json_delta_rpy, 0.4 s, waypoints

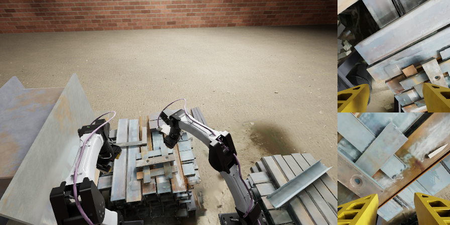R 390 13 93, 8 12 -99, 80 -59 -1, 40. L 246 308 172, -1 -2 -100, 92 -39 0, 59. Camera -110 63 858, 70 -4 -71, -7 -100 -1

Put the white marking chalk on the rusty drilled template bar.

{"right": {"position": {"x": 37.7, "y": -1.8, "z": -6.9}, "rotation": {"roll": 3.7, "pitch": -2.6, "yaw": -22.9}, "grip": 0.32}, "left": {"position": {"x": -4.0, "y": 1.6, "z": 0.4}, "rotation": {"roll": 0.6, "pitch": -0.6, "yaw": -0.1}}}
